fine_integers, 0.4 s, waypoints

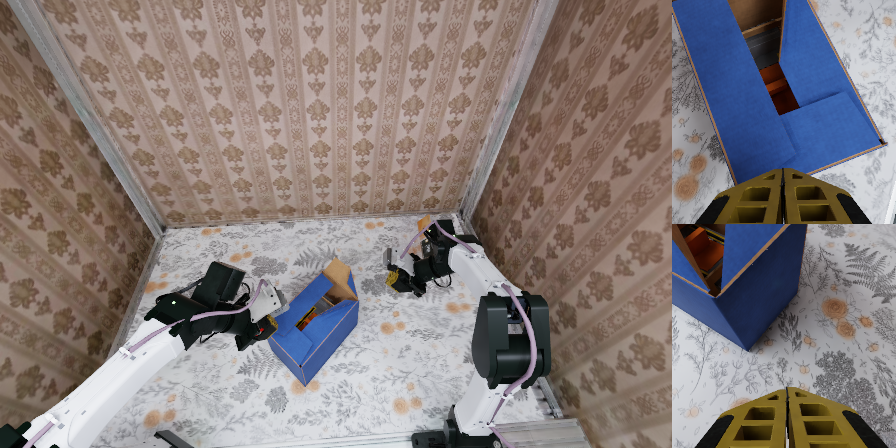R 359 -206 160, 15 71 -68, 98 -20 1, 0. L 238 99 206, 21 -55 -81, -92 -38 2, 0. Camera -89 -35 896, 67 -4 -74, -7 -100 -1
35864,-20584,15960,-19336,-15834,-8463,0,23751,9904,20580,22390,-14867,7166,0

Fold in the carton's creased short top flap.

40949,-15499,15111,-17226,-17049,-7828,49,21003,13438,23891,23370,-12137,9587,0
